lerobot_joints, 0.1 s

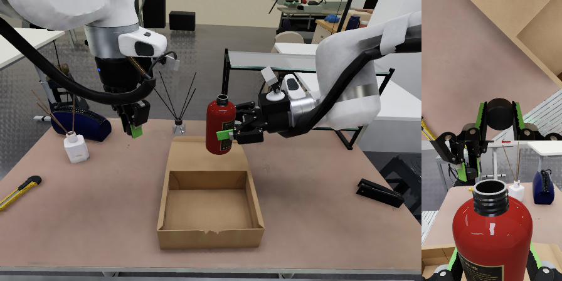R joints 72 -16 -45 -140 88 129 -127, 415 -18 225, 2 97 -25, 100 -2 0, 70. L joints -41 -23 8 -127 3 104 11, 367 182 246, -1 0 -100, -69 -72 1, 31. Camera -54 20 554, 78 -3 -62, 0 -100 4
{"right_j1.pos": 72.3, "right_j2.pos": -15.6, "right_j3.pos": -45.3, "right_j4.pos": -140.3, "right_j5.pos": 88.3, "right_j6.pos": 129.0, "right_j7.pos": -126.5, "right_grip.pos": 80, "left_j1.pos": -41.5, "left_j2.pos": -23.2, "left_j3.pos": 7.9, "left_j4.pos": -126.7, "left_j5.pos": 3.0, "left_j6.pos": 103.8, "left_j7.pos": 11.4, "left_grip.pos": 36}

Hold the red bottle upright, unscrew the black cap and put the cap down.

{"right_j1.pos": 65.6, "right_j2.pos": -23.2, "right_j3.pos": -47.3, "right_j4.pos": -145.4, "right_j5.pos": 78.9, "right_j6.pos": 127.6, "right_j7.pos": -124.8, "right_grip.pos": 34, "left_j1.pos": -40.2, "left_j2.pos": -25.2, "left_j3.pos": 9.1, "left_j4.pos": -138.3, "left_j5.pos": 3.8, "left_j6.pos": 113.5, "left_j7.pos": 13.0, "left_grip.pos": 0}
